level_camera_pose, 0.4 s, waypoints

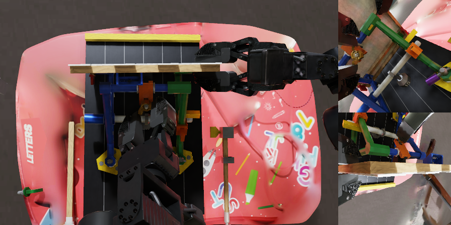R 115 673 184, -72 68 16, -3 -26 97, 15. L 10 664 96, -2 68 73, -78 44 -44, 33. Camera 858, 8 99 14, 100 -8 0
R529668296428568516497474597015 L502666274498568573422544456033

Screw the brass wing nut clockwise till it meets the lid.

R529668296428568516497474597000 L502665275495566575401508486022
